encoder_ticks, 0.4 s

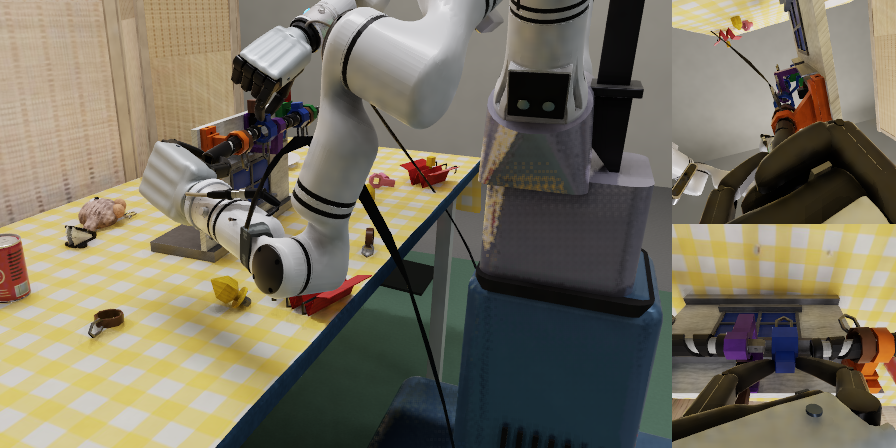R joints 108 -73 -30 -81 -86 55 4, 424 54 217, 28 1 -96, -4 100 0, 15, tips -7 80 131, -5 120 138, -14 89 85, -32 88 81, -51 93 79. L joints -26 -98 -8 -45 -79 -79 102, 417 216 189, 3 -100 8, 96 5 26, 22, tips 13 73 133, 16 119 139, 20 86 84, 37 87 77, 55 94 72. Camera -49 878 391, 36 -86 -35, -92 -39 0
3281,1215,1712,1132,1072,2672,2095,15,-7,80,131,-5,120,138,-14,89,85,-32,88,81,-51,93,79,1751,932,1956,1538,1148,1147,3204,22,13,73,133,16,119,139,20,86,84,37,87,77,55,94,72

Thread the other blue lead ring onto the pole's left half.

3281,1215,1712,1132,1072,2672,2095,0,-7,80,132,-5,120,138,-14,89,85,-32,88,81,-51,93,79,1752,1003,1954,1434,1144,1177,3295,0,13,73,133,16,119,139,20,86,84,37,87,77,56,94,73
